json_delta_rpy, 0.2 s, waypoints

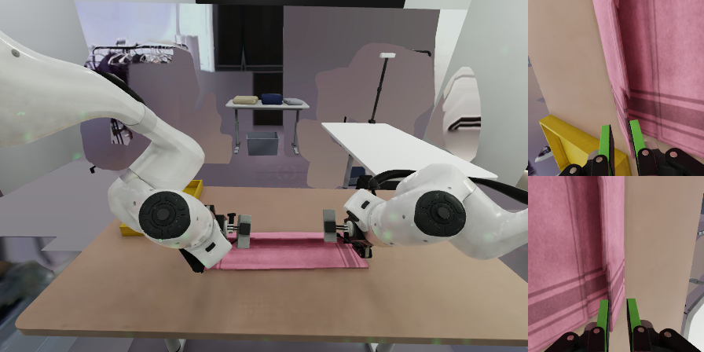R 454 -205 60, 70 1 -72, 72 1 70, 21. L 455 194 61, 70 0 -71, -71 0 -70, 22. Camera -45 64 498, 89 -2 -45, -2 -100 2

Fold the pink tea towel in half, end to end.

{"right": {"position": {"x": 0.2, "y": -1.1, "z": 0.9}, "rotation": {"roll": 0.0, "pitch": 0.4, "yaw": 0.0}, "grip": 0.46}, "left": {"position": {"x": 1.8, "y": 2.1, "z": 0.8}, "rotation": {"roll": 0.1, "pitch": 0.5, "yaw": 0.1}, "grip": 0.46}}
